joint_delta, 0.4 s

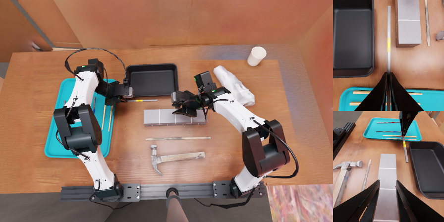R joints 20 105 69 -31 -46 -61, 334 -4 128, 2 76 -65, 100 0 2, 34. L joints 8 123 97 -70 28 99, 397 224 97, -2 -48 -88, -100 1 2, 7. Camera 30 30 913, 35 0 -94, -3 -100 -1

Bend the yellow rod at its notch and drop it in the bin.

R542596613557482593501 L500500500500500500493
